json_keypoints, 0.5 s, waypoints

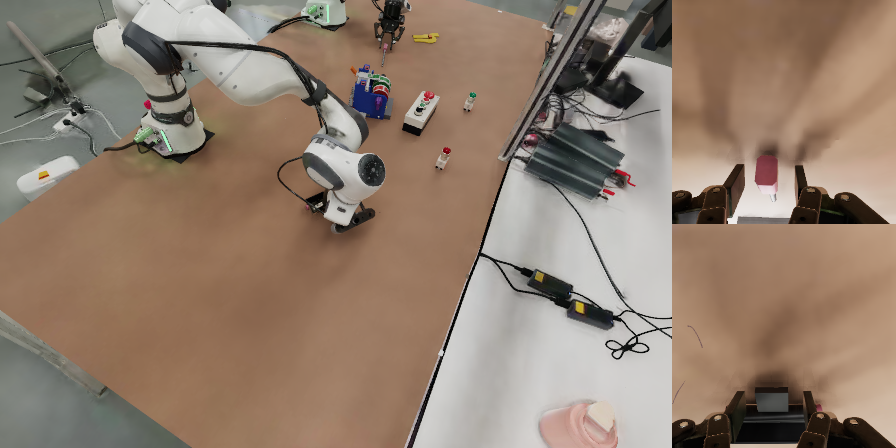R 548 -542 17, -43 23 -87, -47 -88 0, 52. L 331 421 18, 23 -68 -70, 94 33 -2, 45. Camera 859 -1163 863, -24 55 -80, 88 47 6
{"right": {"points": [599.3, -570.1, 122.1, 564.9, -510.4, 17.4, 530.5, -574.2, 17.4]}, "left": {"points": [303.6, 502.4, 101.4, 361.4, 431.4, 17.3, 300.5, 410.0, 18.3]}}

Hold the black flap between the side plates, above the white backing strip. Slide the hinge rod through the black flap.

{"right": {"points": [602.4, -569.5, 121.7, 568.0, -509.9, 17.0, 533.3, -573.5, 17.2]}, "left": {"points": [303.8, 502.4, 100.6, 361.7, 431.0, 17.1, 300.8, 410.2, 17.5]}}
